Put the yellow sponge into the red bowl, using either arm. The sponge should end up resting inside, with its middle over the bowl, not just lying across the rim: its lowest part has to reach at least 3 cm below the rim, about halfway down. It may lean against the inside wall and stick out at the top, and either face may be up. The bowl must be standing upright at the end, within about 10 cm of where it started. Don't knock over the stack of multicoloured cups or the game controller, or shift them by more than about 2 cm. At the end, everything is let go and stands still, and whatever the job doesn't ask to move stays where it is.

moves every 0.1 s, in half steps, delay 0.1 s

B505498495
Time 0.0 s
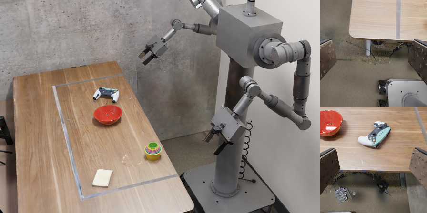C535 R472763752428564474465498594078e611736802 L556761547448583482463497593078e664753582 E500547

R500500506 B509496491
R500498506 B514495489
R500498506 B516494486
R500500506 B517493485
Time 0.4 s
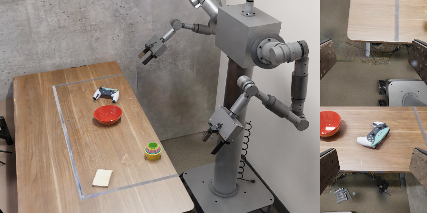C535 R471763754428564475466498594078e610736802 L552761547448583482464498593078e661753582 E500547

R500500506 B517493484
R499498504 B517493484
B517493484
B517493484
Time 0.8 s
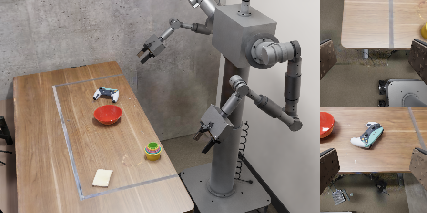C535 R469763758427564477469498595078e609736802 L543761550447583484467497594078e653753580 E500547

B517493485
B517494485
B517494485
B517494484
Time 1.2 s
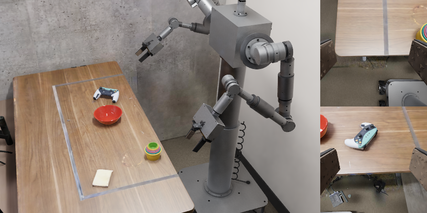C535 R466763763426564480472498596078e608736802 L534761552447583486470497595078e645753579 E500547

B517493484
B517493484
B517493484
B517493484
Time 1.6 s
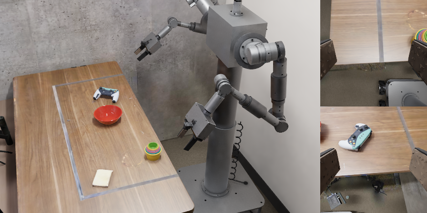C535 R464763767426564482475498597078e606736802 L525761554446583487473497596078e637753578 E500547

B517493485
B518493485
B518494484
B518494484
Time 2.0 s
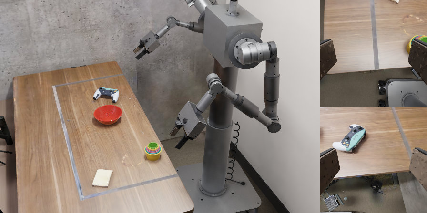C535 R462763772425564484478498598078e605736802 L516761557446583489476497597078e628753578 E500547

B517494484
B517493484
B517493484
B517493484
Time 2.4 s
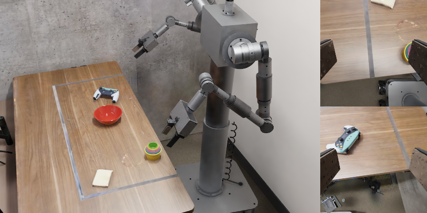C535 R459763777425564487481498598078e604736802 L507761560445583491479497598078e620753577 E500547

B517493485
B517494485
B517494485
B517494484
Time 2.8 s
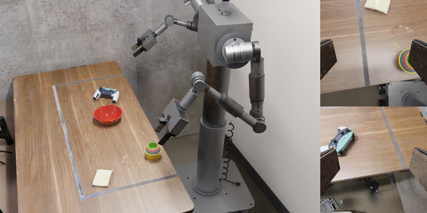C535 R457763781424564489484498599078e603736803 L499761564445583492482497598078e612753577 E500547

B517493484
B517493484
B517493484
B517493485
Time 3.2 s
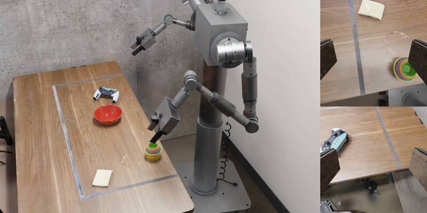C535 R456763786424564491487498599078e602736803 L490761567445583494485497599078e604753577 E500547

B517494485
B517494485
B518494484
B518493484
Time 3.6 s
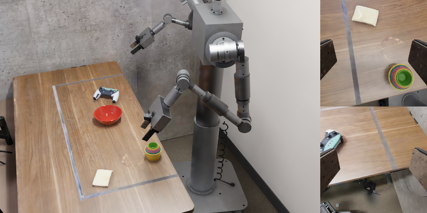C535 R454763791424564494490498599078e600736803 L482761571445583496488497599078e596753578 E500547

B513495488
B508497493
hold
hold
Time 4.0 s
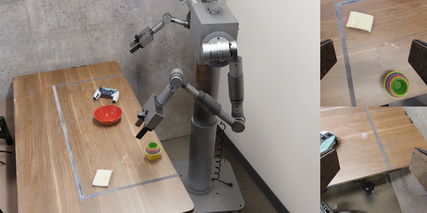C535 R453763795424564495492498600078e599736804 L476761574445583497490497599078e590753578 E500547

hold
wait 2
L496504500500498498500e496500498
L486520497502494496500e484504494
L473538491507486493500e471506491
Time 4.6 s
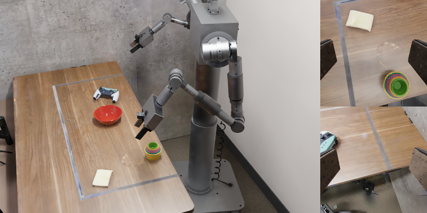C535 R453763795424564495493498600078e600736803 L475763574446584496489497599078e588753577 E500547

L463554486509478489500e453510487
L451568483511474487500e439512484
L444576478514466483500e427510483
L436578472514460481500e413508482
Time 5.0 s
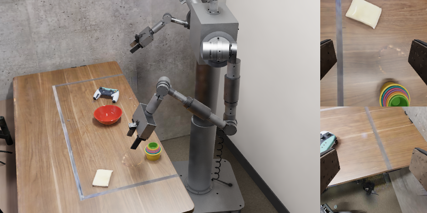C535 R453763795424564495493498600078e600736803 L466776570455589494469491595078e578755575 E500547

L431578467514456483500e407504483
L431574465514452483500e405500485
L433570465514448481500e399494486
L435560468516446483500e397488488
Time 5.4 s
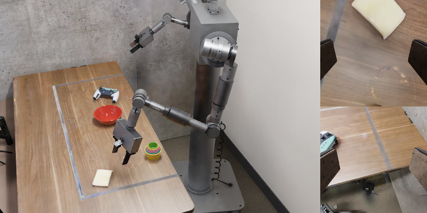C535 R453763795424564495493498600078e600736803 L453794563471595491436488576078e559756571 E500547

L438552472516446483500e400484490
L444544477514448483500e402478493
L451532485513450485500e412476498
L459526492511454485500e420474500
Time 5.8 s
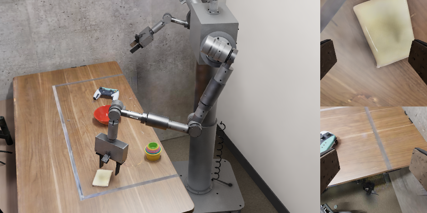C535 R453763795424564496493498600078e600736803 L441806557488599494409491541078e538753569 E500547

L464518499509462487500e430474499
L472512503509468489500e444476501
L480506504507478493500e460482500
L488502503502488496500e478488500
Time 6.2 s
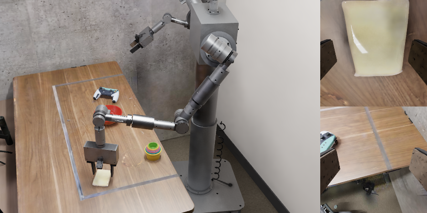C535 R453763795424564496493498600078e600736803 L434811557498600499401499514078e525748569 E500547

L496500502e492496501
L498498500
hold
hold
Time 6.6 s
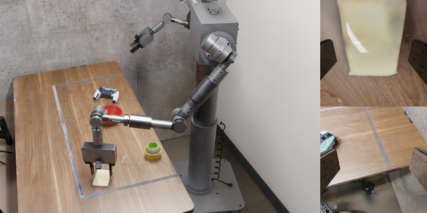C535 R453763795424564496493498600078e600736803 L433811557500600500401500510078e523747569 E500547

hold
L500512500
L502524500
L500514500
L500512500
L500518500
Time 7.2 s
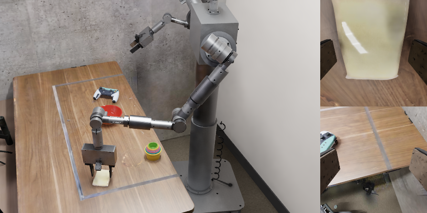C535 R453763795424564496493498600078e600736803 L433814557499600500401499510078e523747570 E500547

L500520500
L500518500
L500512500
L500508500
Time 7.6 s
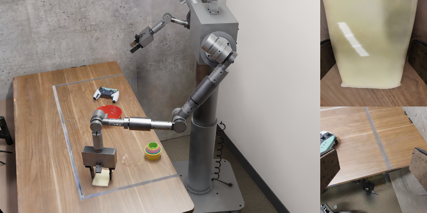C535 R453763795424564496493498600078e600736803 L433817557499600500401499510078e523747570 E500547

L500504500502500500495
L500500500502500500495
L498498500500500500492
L498498500500502500492
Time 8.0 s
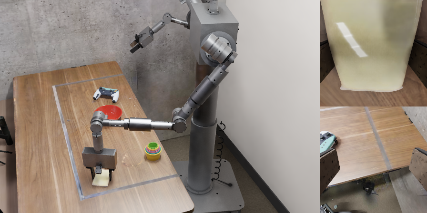C535 R453763795424564496493498600078e600736803 L433818557499600501401499510072e523747570 E500547

L500500500500500500492
L500500500500500500492
L500498500500500500492
L500498500500500500495
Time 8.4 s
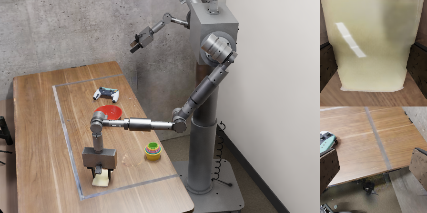C535 R453763795424564496493498600078e600736803 L433819557500600501401499510064e523747570 E500547

L500500500500500500495
L500488500500500500506
L498474500
L500472500
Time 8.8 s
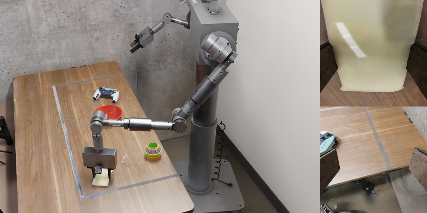C535 R453763795424564496493498600078e600736803 L433817557500600501401500511064e523747570 E500547

L500478500
L500478500
L500474500
L500470500
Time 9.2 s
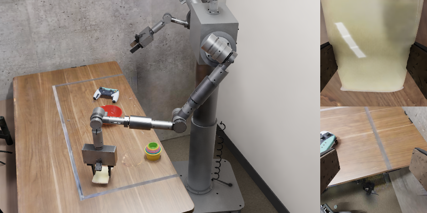C535 R453763795424564496493498600078e600736803 L433812557500600501401500511064e523747569 E500547

L500476500
L500490500
hold
hold
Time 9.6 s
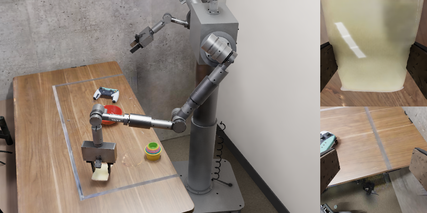C535 R453763795424564496493498600078e600736803 L433809557500600501401500511064e522747569 E500547

hold
L495498510500506500500e498498502
L480496538498520504500e495498510
L462492577497540510500e492498521
L453490616495558512500e487498533
L445484649493570513500e482496540
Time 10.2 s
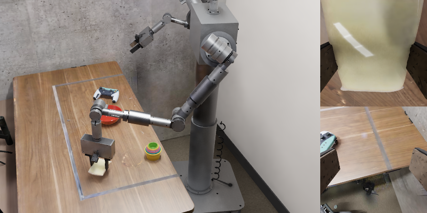C535 R453763795424564495493498600078e599736803 L428808568496600499405496532064e521746572 E500547

L446480680492582515500e479494546
L456476703492590519500e481494550
L471472718490594521500e483492555
L488470726490594519500e482490557
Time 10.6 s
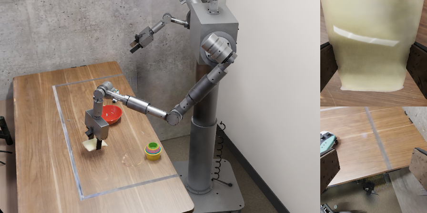C535 R453763795424564495493498600078e599736803 L418804608482598500445490583064e517745582 E500547

L507468722490592519500e482488557
L522468709490584521500e489490553
L532472686490574519500e491490547
L538478652492562515500e494490540
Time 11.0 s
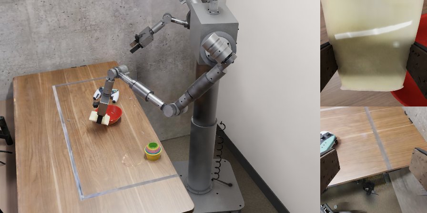C535 R453763795424564496493498600078e600736803 L420797654470595508511495599064e514744593 E500547

L533484612495548512500e497494530
L522490564497528508500e498496518
L508494525500508504500e499498506
L502498504
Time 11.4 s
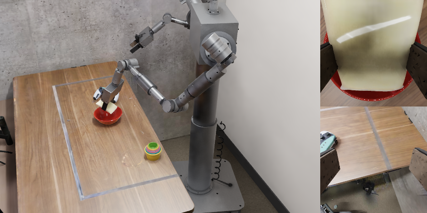C535 R453763795424564496493498600078e600736803 L426795675466593515540500592064e513742599 E500547

hold
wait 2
L498512500
L494524499
L494526499
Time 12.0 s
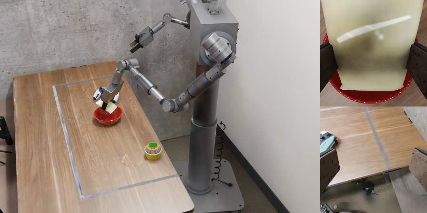C535 R453763795424564496493498600078e600736803 L425795675465593515540500592064e513742599 E500547

L494526501
L496524502
L496524500
L498526500498502500500e490494495
